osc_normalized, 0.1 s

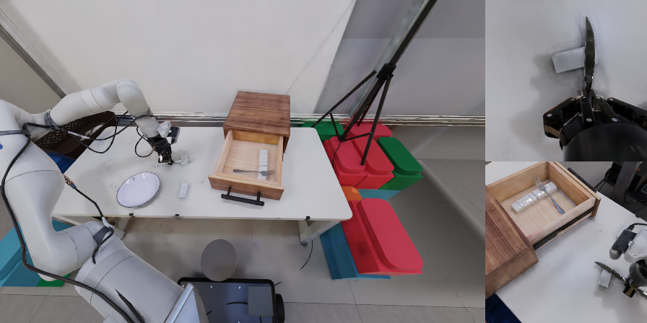R 396 326 16, 0 0 -100, -87 -50 0, 10. Camera 101 -252 649, 57 28 -77, 43 -90 -1

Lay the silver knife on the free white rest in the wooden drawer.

[0.000, 0.000, 0.000, 0.000, 0.000, 0.000, 1.00]
